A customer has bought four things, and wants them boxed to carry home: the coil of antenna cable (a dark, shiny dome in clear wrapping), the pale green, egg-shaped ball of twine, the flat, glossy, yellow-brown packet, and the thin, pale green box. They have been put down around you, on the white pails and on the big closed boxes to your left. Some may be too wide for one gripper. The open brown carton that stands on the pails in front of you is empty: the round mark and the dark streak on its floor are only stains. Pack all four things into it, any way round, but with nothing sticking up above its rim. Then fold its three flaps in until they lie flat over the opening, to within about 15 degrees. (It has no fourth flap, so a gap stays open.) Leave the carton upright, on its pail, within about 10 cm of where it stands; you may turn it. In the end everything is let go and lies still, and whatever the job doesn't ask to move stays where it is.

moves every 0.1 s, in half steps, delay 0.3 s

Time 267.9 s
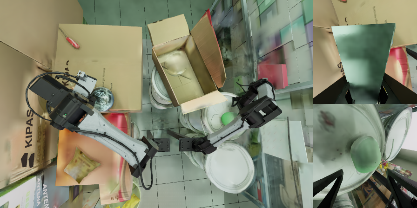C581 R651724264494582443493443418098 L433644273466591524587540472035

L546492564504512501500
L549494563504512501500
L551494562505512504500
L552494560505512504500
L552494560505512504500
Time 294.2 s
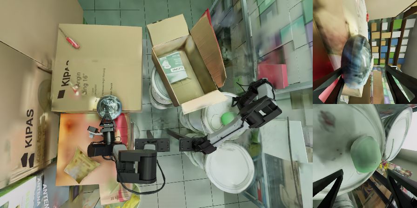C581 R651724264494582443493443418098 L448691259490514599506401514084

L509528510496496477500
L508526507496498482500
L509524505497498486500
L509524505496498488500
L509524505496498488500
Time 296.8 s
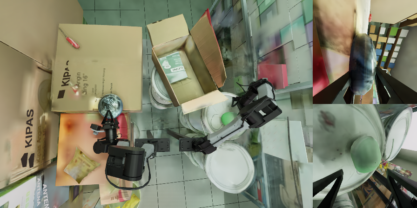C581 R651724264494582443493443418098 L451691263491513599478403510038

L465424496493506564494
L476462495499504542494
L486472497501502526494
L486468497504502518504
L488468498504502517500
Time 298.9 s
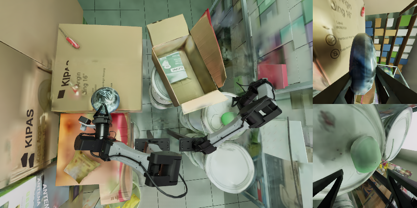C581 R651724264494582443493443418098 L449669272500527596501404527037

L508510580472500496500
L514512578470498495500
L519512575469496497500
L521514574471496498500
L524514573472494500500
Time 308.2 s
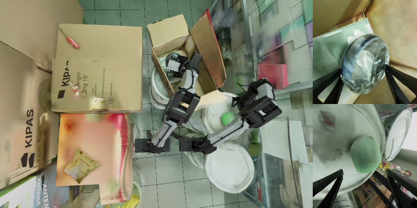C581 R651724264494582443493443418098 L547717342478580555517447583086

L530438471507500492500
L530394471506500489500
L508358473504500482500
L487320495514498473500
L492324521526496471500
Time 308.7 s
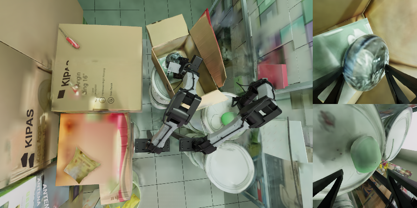C581 R651724264494582443493443418098 L547717336475581553519450585086

L498354533531494475500
L482364513523496479500
L460350492515496476500
L465348502520496475500
L487360523529498479500
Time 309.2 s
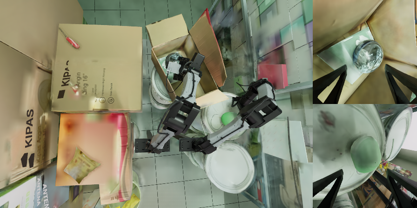C581 R651724264494582443493443418098 L544705331479584550516453587086

L476370502525500479500
L449366477517500477500
L456366486521498478500
L479374509529498481500
L503408514524502488500
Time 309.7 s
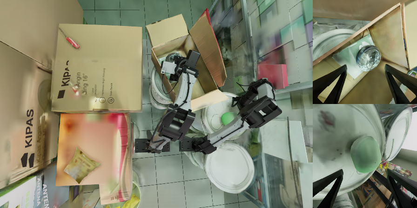C581 R651724264494582443493443418098 L535694325484588545511456589086

L510428512519502490500
L510428514521500491500
L509426516522500491500
L507428515521500491500
L505438515518498492500
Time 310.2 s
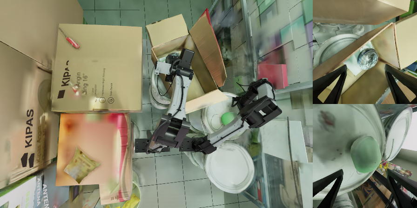C581 R651724264494582443493443418098 L531687325487587548508453588086

L504458512512498496500
L505478510508498496500
L502490507
L500492504
L499494502
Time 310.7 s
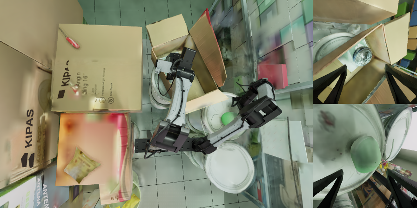C581 R651724264494582443493443418098 L531679326490583555507446584086

L499496502
hold
hold
R497522480500488500500
R495544462500476500500
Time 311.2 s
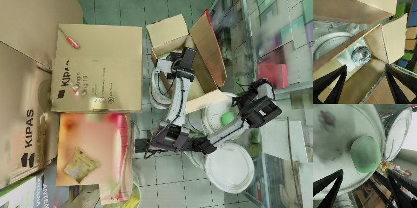C581 R651724264494582443493443418098 L531679327491583555506445583086

R493530463497476503500
R503510465497482501500
R517506472501488496500
R515508471501492496500
R514512475
R511516483505498498500
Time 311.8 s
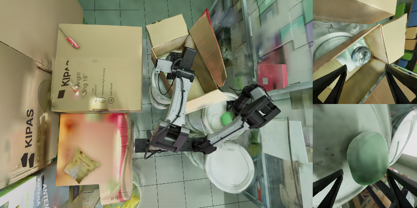C581 R648734257498581441502441419098 L531678327491583556506445583086

R511514489505498498500
R507512494507498498500
R505512498507498498500
R502514501508500501500
R502516501510502502500
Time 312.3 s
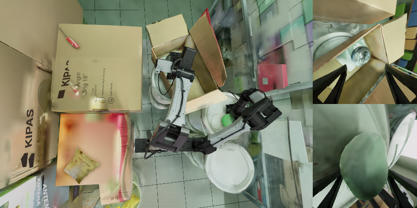C581 R649737252500579439503439421098 L531678327491583556506445583086

R502518501510502502500
R501520503510502502500
R498516506510502502500
R498516506510502502500
R498516506510502502500
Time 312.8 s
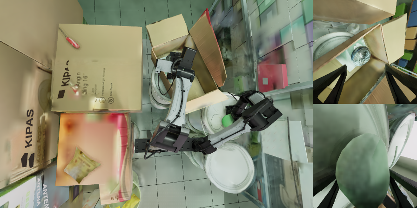C581 R650738250501579439504439421098 L531678327491583556506445583086

R498516506508502501500
R498516506508504501500
R498516506508504501500
R498516506508504501500
R498516506508504501500
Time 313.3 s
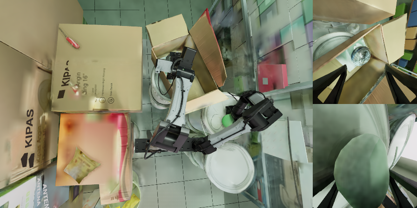C581 R650739250502579439504439421098 L531678327491583556506445583086

R498516506508504501500
R498516506508504501500
R498516506508504501500
R498516506508504501500
R498516506508504501500
R498516506508504501494
R498516506508504501494
R495516507507504503488
R493514508507502503488
R492512510507502505488
R490510509507502505488
R490510509507502505488
R491508507505502504488
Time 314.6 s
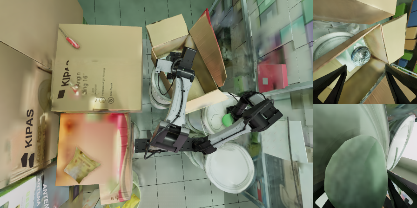C581 R651739249503580440503440420084 L531678327491583556506445583086

R491508507505502504494
R492508505505502504494
R492506505505502504494
R492504505505502504504
R492490505505502504500
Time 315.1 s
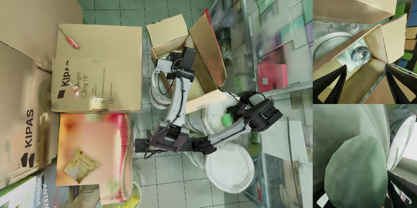C581 R651739249503580440503440420082 L531678327491583556506445583086

R492476505505502504500
R491454507505502504500
R493430506505502504500
R499412504
R509396499
R520410499497496490500
R526430499497494486500
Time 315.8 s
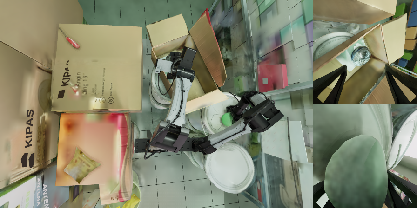C581 R648736251495583444503444417082 L531678327491583556506445583086

R527448497494494487500
R526452495493494489500
R526452495492494486500
R527452495492492486500
R529458498495494485500
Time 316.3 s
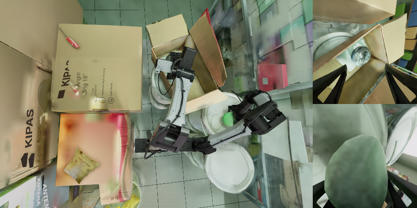C581 R647731252494583445503445416082 L531678327491583556506445583086

R525468497494494487500
R515482493494496493500
R507494492494496498500
R501500496
hold
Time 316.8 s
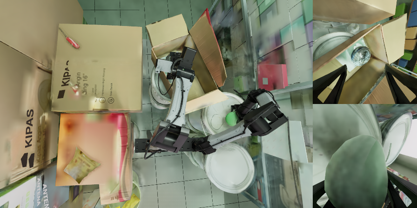C581 R650725251499583444502444417082 L531678327491583556506445583086

hold
hold
hold
hold
hold
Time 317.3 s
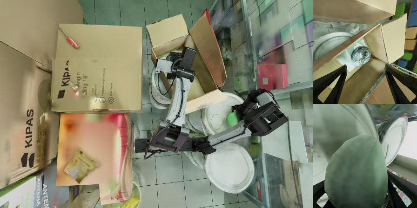C581 R651725251501582443503443418082 L531678327491583556506445583086

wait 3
R500492528507492498500 L476496485500500500494
R500480556512482496500 L451494467499498497494
R505470579519476494500 L433496451497498497488
R503456589524472492500 L426504447493498495488
R504448587526472493500 L431512444491500495488
R501446584526472493500 L436518442491502495488
R496442578526472493500 L440520439491504495488
R490436571526472495500 L442520438493504495488
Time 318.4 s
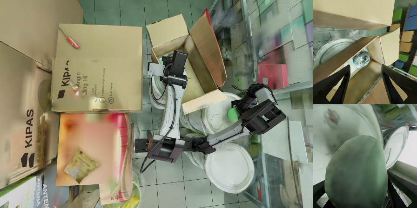C581 R650720262511586450514449415082 L519674320490581557501443582067

R487432568526472495500 L443520440494504493488
R483426562528472493500 L443522440494502493492
R480422559528472493500 L445522441494502493500
R474418552526472495500 L449524438494502493500
R478448535518480498500 L471524457493504495500
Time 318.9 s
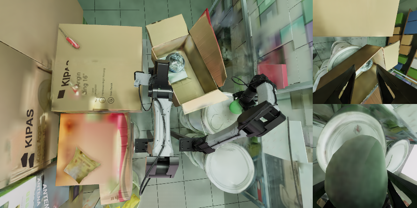C581 R648708274522591465528460413082 L504673308490581557497442582045

R475452527515480499500 L474526456491506495500
R470446523515478499500 L466530449492504493500
R462430526518474496500 L453532437492500493500
R464442521516480497500 L469526452494504493500
R461446513513480500500 L473528452494504493500
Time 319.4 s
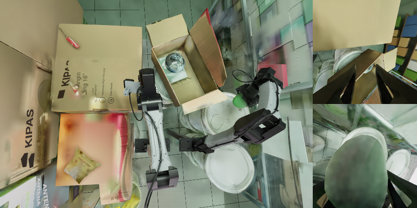C581 R645694282530593480539469413082 L493672299489581558494441581045

R459450508510480502500 L471532446492504493500
R453438510513478499500 L462532437493502491500
R462448511513482499500 L475528452495504492500
R459446508513482499500 L479530454496504492500
R453446506511482500500 L477532448496504492500
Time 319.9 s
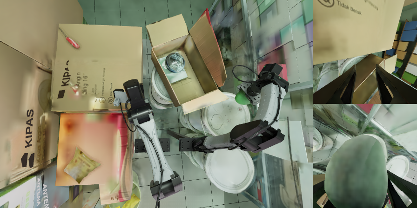C581 R639679285536593494549476416082 L482672288487580558490440580045

R446436507513480499500 L467532439496500492500
R458446510513484499500 L479528454496504492500
R455442511515484499500 L481530454497504490500
R449440511515484499500 L478532449499504491500
R437430513518480498500 L471532440499502491500
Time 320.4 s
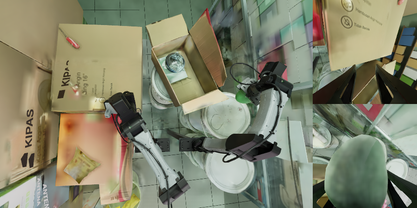C581 R630668285539592504558479421082 L472673278483579559486439578045

R452440514518484498500 L486528456501506492500
R449444511515486499500 L486526458501506492500
R439452509512486502500 L484528451504504491500
R428448509512484502500 L475528441504500491500
R445454511515488501500 L488526459504504491500
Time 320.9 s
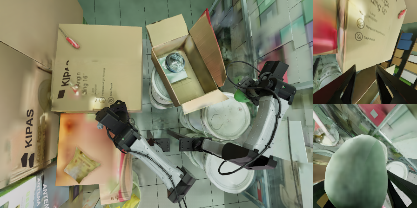C581 R620657284540591514565483426082 L464674267481578559483438577045

R440460512514490503500 L489524462507504494500
R430468510511490506500 L485528454507502492500
R419470510509488505500 L481530444508500490500
R415476515509490505500 L479530443509502493500
R414486519506490507500 L478530445511502493500
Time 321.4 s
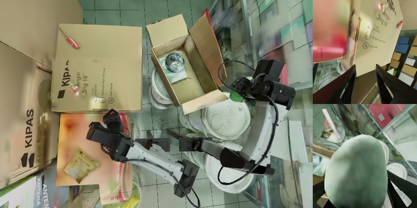C581 R607650284537591520575484435082 L456676255476577559478436574045

R418494520504492506500 L480528445511502493500
R424512527500494504500 L480528445513502494500
R426528536497496503500 L477524447514502497500
R431542540490498503500 L475518446517500500500
R438556545489500502500 L474512445518500503500
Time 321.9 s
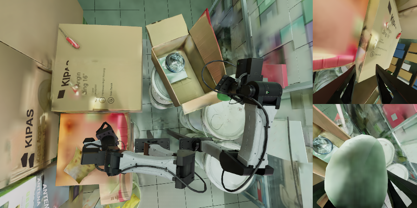C581 R590647285532592525582486445082 L449678241472575559472434570045

R445560545489500500500 L470508444518500504500
R448564547490500498500 L465504444517500506500
R455574547488500498500 L465502444519500507500
R462584545486502497500 L469504441519498507500
R467588543486502497500 L469504441518498509500
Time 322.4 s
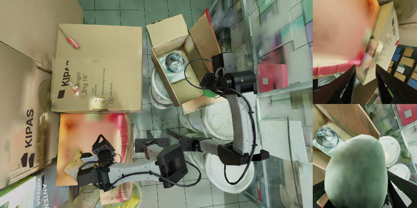C581 R575656292529594520586483452082 L443683225467572561466431564045

R471596538482502496500 L467506439517496511500
R475602533482500496500 L468506437519496511500
R478604530481500495500 L470506437520494510500
R482606525481500495500 L470508437519494511500
R483608522481500495500 L471510436518494513500
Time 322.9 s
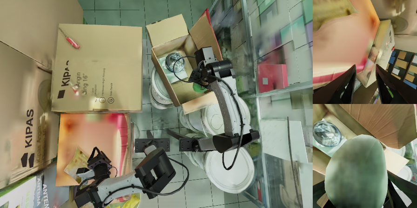C581 R568670301530594514587479456082 L437685210461567563465426557045

R487608518481500495500 L471512436519494511500
R491610512479498494500 L471516436519494511500
R495614507479498494500 L471518436520492514500
R497614503478496496500 L473520436520492514500
R502614494476496495500 L475526437521492512500
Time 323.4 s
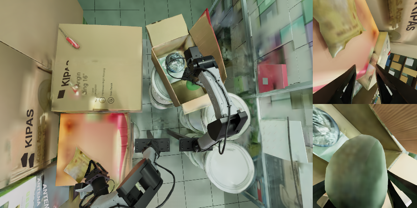C581 R566687307532594505587472459082 L432688195454561565465421550045

R508612490475494497500 L474530439521492512500
R510606485477496498500 L474530443519492511500
R508586484481496499500 L481524461517494511500
R511576481483498500500 L483520470515494510500
R513568482485498501500 L486520475516496508500
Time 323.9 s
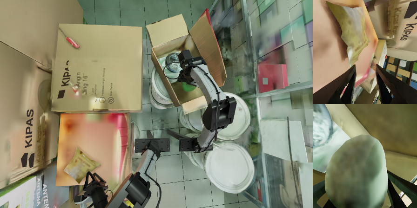C581 R565705308535594497587467465082 L428694180448554566466416543045

R514568480483500500500 L486522475517494506500
R513564477483500500500 L487522478515494506500
R510560480485500501500 L489518483515494506500
R508554479487500501500 L491516484514494507500
R510552480487500501500 L490516486515494506500
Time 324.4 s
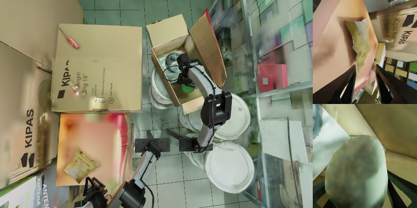C581 R567713307535593493588464468082 L426698175445551566468414540045

R510552478487500501500 L492516486515496506500
R510552480487500501500 L492516488513496505500
R508550479487502501500 L492516488513496505500
R505544481489502502500 L494512493514494503500
R505538481491502501500 L495510496514494503500
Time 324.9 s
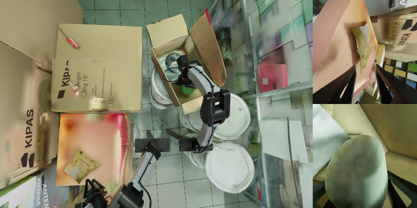C581 R568716307536593491588463470082 L425700172444549567470413538045

R504536482491502501500 L496508499514496503500
R504534482491502501500 L496510500515496501500
R504532482491502501500 L496510500515496501500
R504528484491502501500 L496510500515496501500
R502518490493502502500 L497506501510496502500
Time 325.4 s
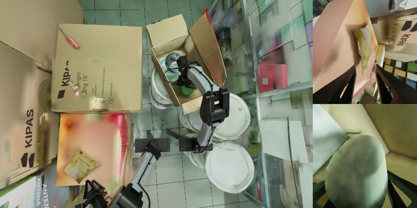C581 R568718306536593491588463470082 L425700171443549566470413538045

R500508496 L496502499506496502500
hold
hold
hold
hold
